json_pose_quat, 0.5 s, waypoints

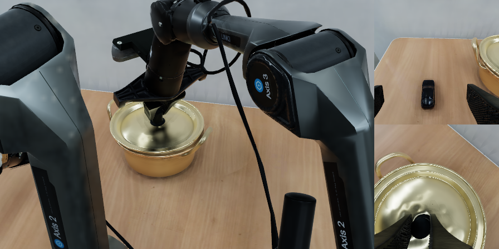R 372 174 106, 28 26 -93, 67 -74 0, 22. L 261 352 107, 88 2 -48, 4 -100 2, 99. Camera -269 -5 590, 77 15 -62, 19 -98 0
{"right": {"position": [0.372, 0.174, 0.106], "rotation": [0.070, -0.915, -0.354, -0.180], "gripper": 0.022}, "left": {"position": [0.261, 0.352, 0.107], "rotation": [0.001, -0.861, -0.023, -0.508], "gripper": 0.099}}

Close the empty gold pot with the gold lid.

{"right": {"position": [0.374, 0.173, 0.106], "rotation": [0.068, -0.916, -0.352, -0.183], "gripper": 0.000}, "left": {"rotation": [0.001, -0.861, -0.024, -0.508]}}
